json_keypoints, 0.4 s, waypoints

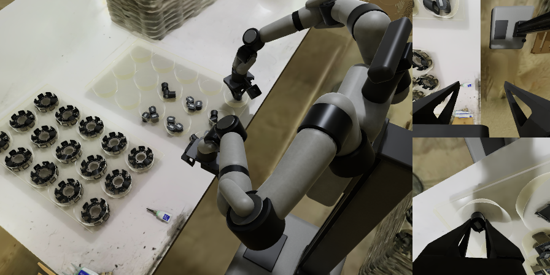R 410 -245 26, -2 0 -100, 43 90 -1, 28. L 312 182 160, 2 0 -100, -100 0 -2, 89. Camera 42 666 1110, 28 -50 -82, -87 -49 0
{"right": {"points": [412.6, -244.4, 145.7, 399.5, -266.2, 26.0, 420.2, -222.9, 25.5]}, "left": {"points": [309.0, 181.5, 279.5, 257.0, 181.8, 158.3, 366.1, 181.3, 160.7]}}

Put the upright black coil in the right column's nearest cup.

{"right": {"points": [414.9, -244.4, 143.3, 398.4, -275.4, 23.3, 428.8, -212.4, 23.2]}}
